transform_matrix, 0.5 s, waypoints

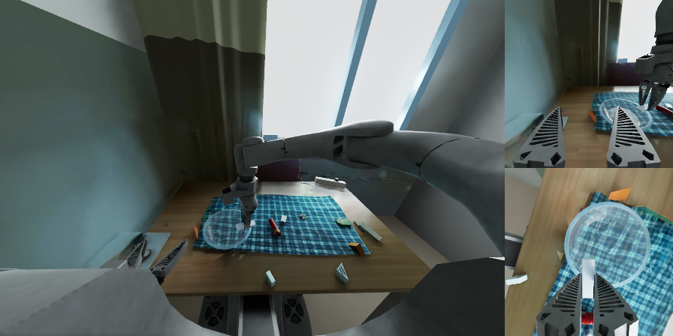R 211 41 76, 1 3 -100, 95 32 2, 26. L 58 291 165, 97 0 -24, 0 -100 0, 118. Base. Camera -243 25 586, 89 -3 -45, -3 -100 1
right matrix: -0.323 0.946 0.012 0.211 0.946 0.323 0.032 0.041 0.026 0.021 -0.999 0.076; gripper: 0.026
left matrix: 0.238 -0.001 0.971 0.058 0.002 -1.000 -0.002 0.291 0.971 0.003 -0.238 0.165; gripper: 0.118
base: 0.000 0.000 0.000

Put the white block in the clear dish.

right matrix: -0.323 0.946 0.012 0.217 0.946 0.323 0.032 0.133 0.026 0.021 -0.999 0.054; gripper: 0.021
left matrix: 0.238 -0.001 0.971 0.059 0.000 -1.000 -0.001 0.291 0.971 0.001 -0.238 0.165
base: -0.001 0.000 0.000
